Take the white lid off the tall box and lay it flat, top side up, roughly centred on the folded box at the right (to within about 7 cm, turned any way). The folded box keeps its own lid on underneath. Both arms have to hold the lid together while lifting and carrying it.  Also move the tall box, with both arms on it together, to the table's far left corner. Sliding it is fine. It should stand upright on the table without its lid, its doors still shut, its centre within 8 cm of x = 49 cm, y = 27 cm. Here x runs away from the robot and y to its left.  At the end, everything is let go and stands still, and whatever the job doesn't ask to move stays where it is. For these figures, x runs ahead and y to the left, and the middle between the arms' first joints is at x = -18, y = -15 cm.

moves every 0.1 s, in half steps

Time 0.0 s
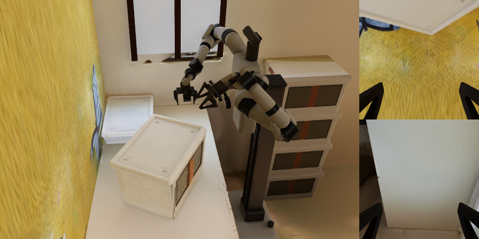C534 R508777694504600502400504491089e552688753 L520708587421561493510501400089e614724558

R503500494494506497500 L501506490514500500500
R505500487488512495500 L500510478530498499500
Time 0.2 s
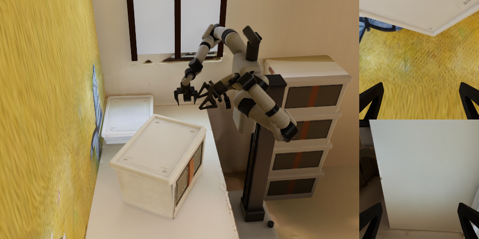C534 R509777693506600500400506492089e552688753 L520708587421562495509504400089e614725558

R506500485485516494500 L501514468540496498500
R512502483485516492500e504492500 L503516468541494496500e508540519
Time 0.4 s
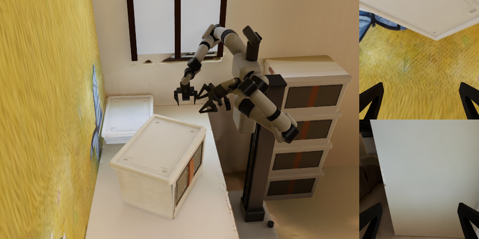C534 R510777692509599493400509499089e553688754 L520711583423563505511521403089e616729560

R512504483485516492500e502486498 L503516470541494496500e504540519
R502498484485516494500 L503508470540494500500
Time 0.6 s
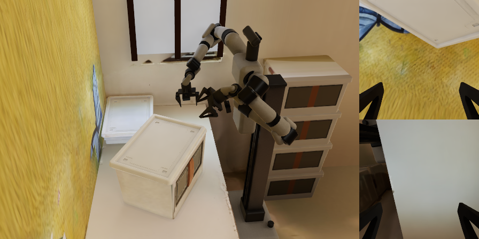C534 R512778690513598487401514505089e553687754 L520713580424563512513534407089e617732562

R498494480484516496500 L503508468542494501500
R502498484484516496500 L503514472544494499500
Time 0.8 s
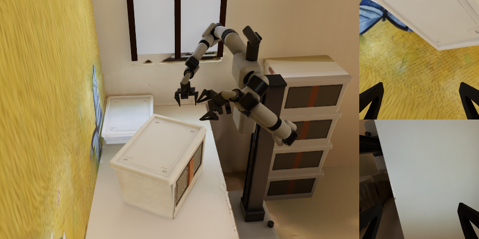C534 R511776689512598483401514508089e553687754 L520713578423562518514543411089e618734563

R512506485485516492500 L503516474543492497500
R510504485485518492500e506490499 L501514474543492497500
